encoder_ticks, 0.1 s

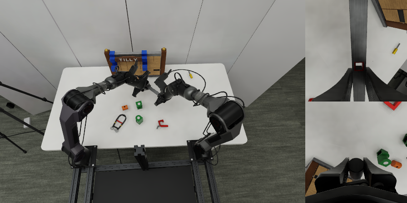R joints 32 87 -51 2 36 -13, 283 -124 138, 31 22 -93, -68 73 -5, 26. L joints -39 116 -83 -25 31 -65, 365 -44 129, 27 -49 -82, 62 -56 54, 18. Camera -171 -48 936, 47 -2 -88, -5 -100 0
2407,3043,1471,2074,2458,1903,26,1599,3369,1109,1762,2398,1305,18

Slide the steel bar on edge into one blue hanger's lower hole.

2407,3043,1472,2075,2456,1901,0,1599,3369,1109,1762,2398,1305,0
